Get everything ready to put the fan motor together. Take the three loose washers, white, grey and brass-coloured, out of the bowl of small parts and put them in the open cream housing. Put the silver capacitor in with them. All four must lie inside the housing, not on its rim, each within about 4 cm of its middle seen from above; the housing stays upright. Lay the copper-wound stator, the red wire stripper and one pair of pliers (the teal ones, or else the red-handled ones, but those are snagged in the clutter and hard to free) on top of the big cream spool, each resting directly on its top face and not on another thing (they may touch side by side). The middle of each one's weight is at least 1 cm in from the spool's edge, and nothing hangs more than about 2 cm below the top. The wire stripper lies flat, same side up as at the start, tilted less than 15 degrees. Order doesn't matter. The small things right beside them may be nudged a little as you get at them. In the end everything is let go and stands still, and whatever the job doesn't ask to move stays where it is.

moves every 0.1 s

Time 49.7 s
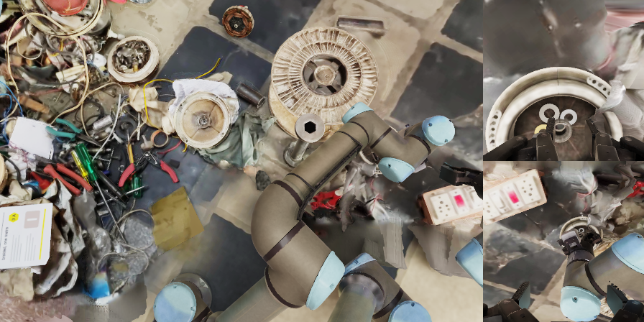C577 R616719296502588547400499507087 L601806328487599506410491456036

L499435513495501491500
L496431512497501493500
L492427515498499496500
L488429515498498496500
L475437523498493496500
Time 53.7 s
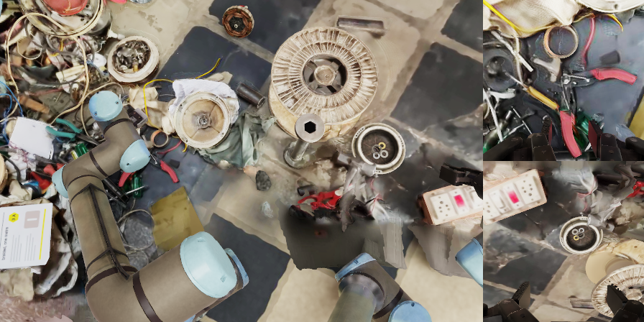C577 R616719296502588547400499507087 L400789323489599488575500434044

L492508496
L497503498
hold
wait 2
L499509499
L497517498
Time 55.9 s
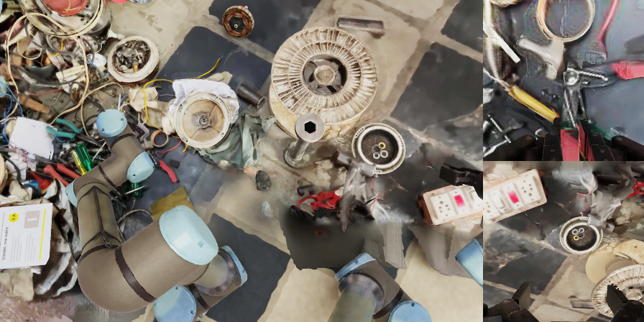C577 R616719296502588547400499507087 L397810320489598486576499435023

L502466503
L501462503
L502465503
L501474502
L501481502
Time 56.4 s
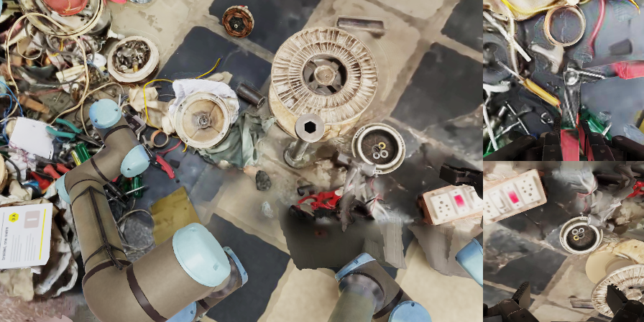C577 R616719296502588547400499507087 L397796321489598486576500435023

L500491501
L500495501
hold
hold
L504492504500501500490
L508485507500503500490
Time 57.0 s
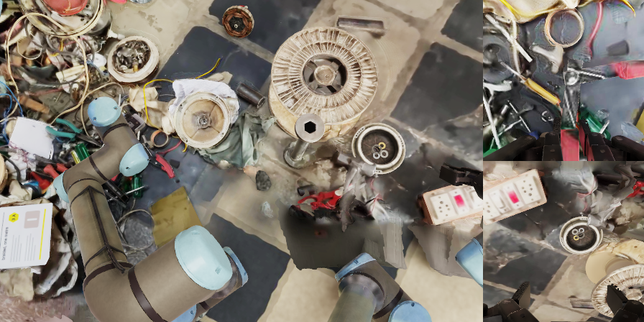C577 R616719296502588547400499507087 L398793321489598486575500434023

L516471514500507500490
L522462518500510500490
L531451525500513500490
L535448527500516500490
L543452529501521500490
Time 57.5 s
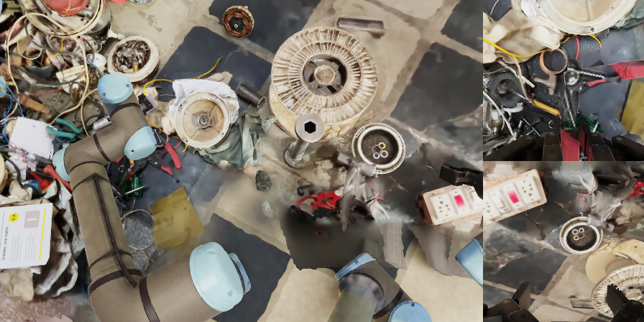C577 R616719296502588547400499507087 L409776330487598488564499423023

L548458529501524500490
L555469530500528500490
L558475530500531500490
L559487528499533500490
L558491526500533500490
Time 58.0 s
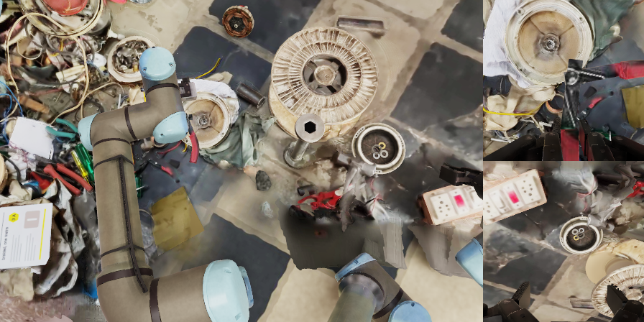C577 R616719296502588547400499507087 L436761344483598496519500402023

L558495526500532500490
L558495526500533500490
L559496526500533500490
L559497526500533500490
L559497526500532500490
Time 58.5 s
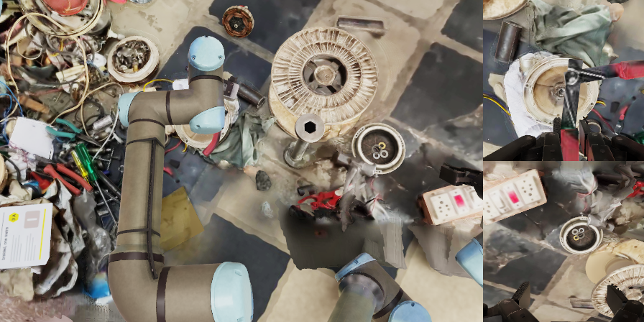C577 R616719296502588547400499507087 L463759355483598505468500405023

L559496526500533500490
L559496526500533500490
L559496526500533500490
L560497525500532500490
L560496524500533500490
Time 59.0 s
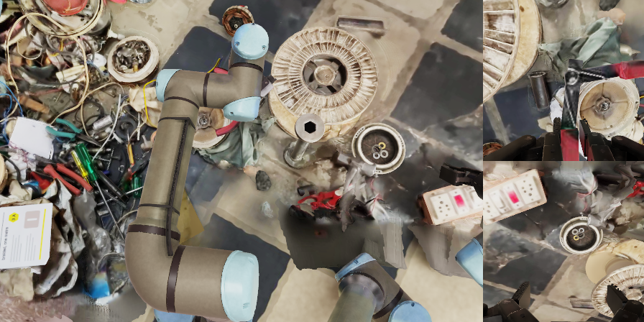C577 R616719296502588547400499507087 L487757365488598512429500430023

L564497523500533500490
L566497522500533500490
L569498518499531500490
L570498515499530500490
L571500509500527500490
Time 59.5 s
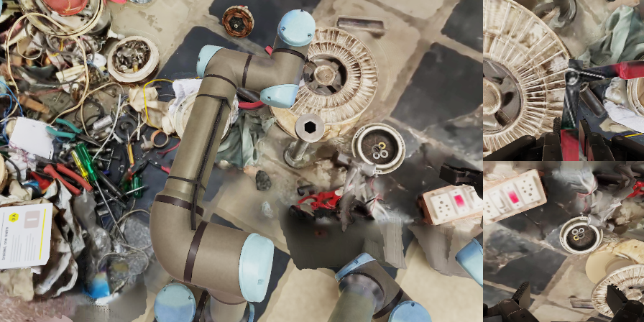C577 R616719296502588547400499507087 L521755374496599517402500478023

L572501505500525500490
L571502498500520500490
L572502495500518500490
L571503489500515500490
L571503488500514500490
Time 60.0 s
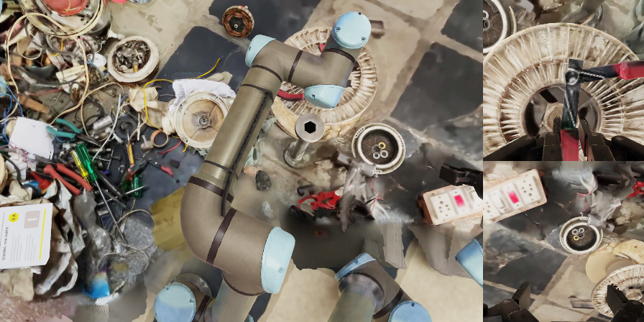C577 R616719296502588547400499507087 L553755372501598517400500508023

L566508487499511500490
L561514488500510500490
L544523491500506500490
L530529493
L513527497
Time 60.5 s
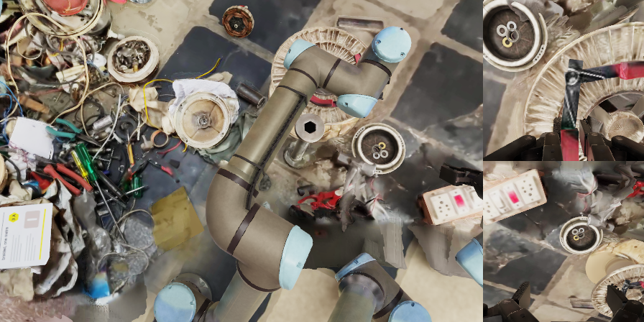C577 R616719296502588547400499507087 L574763368504598517402500519023

L506522498
L501513500
L501508500
L500504500499500501521
L500503500499500501521
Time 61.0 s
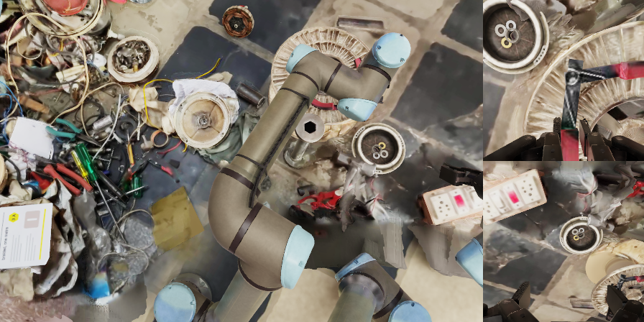C577 R616719296502588547400499507087 L575767367503599517402500519028

L500502500500500500521
L501502500500500500511
hold
hold
L500502500
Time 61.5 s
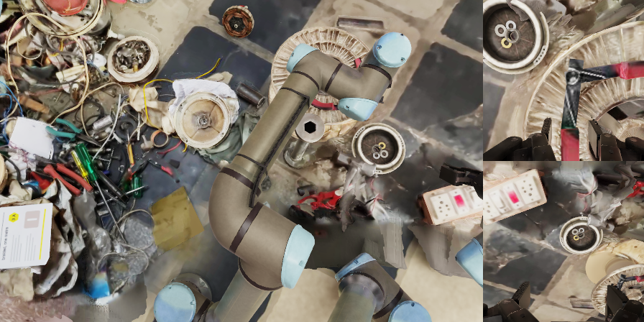C577 R616719296502588547400499507087 L575767367503599517402500519044

L500502500
hold
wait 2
L499492500
L499483500
L488469502500497500500
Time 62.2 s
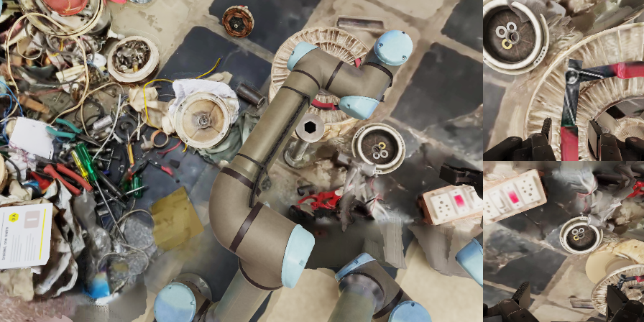C577 R616719296502588547400499507087 L575766367503599516402499519044

L476461504500495500500
L453469506499491501500
L439482507498489501500
L429494508497486501526
L429496508497486501526
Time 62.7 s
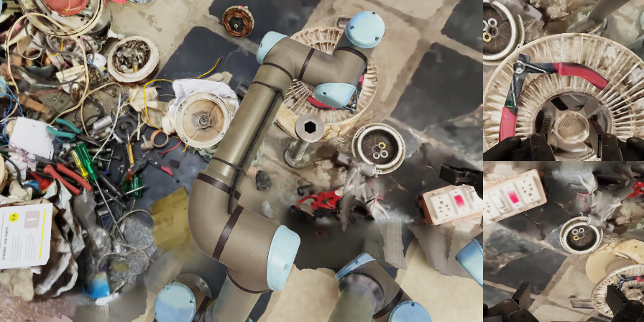C577 R616719296502588547400499507087 L552755370499599513400498503053

L429498508497486501524
L428498507497487501510
L428499506498487501500
L428499504498487502500
L428500503498487502500
